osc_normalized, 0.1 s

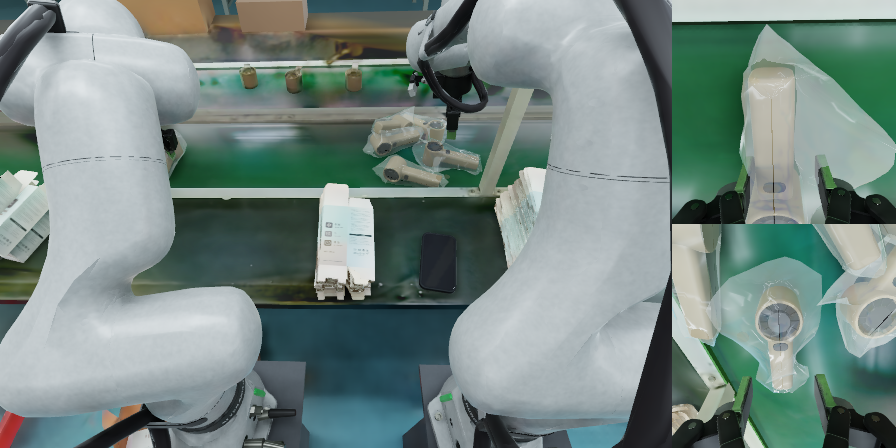R 665 -267 100, -9 -14 -99, 97 -22 -5, 54. L 654 563 16, 9 1 -100, -2 100 1, 51. Camera -110 5 717, 59 4 -80, 3 -100 -3

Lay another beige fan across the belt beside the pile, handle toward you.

[0.000, 0.000, 0.000, 0.000, 0.000, 0.000, -0.23, -0.007, 0.000, 0.052, 0.000, 0.000, 0.000, -0.19]
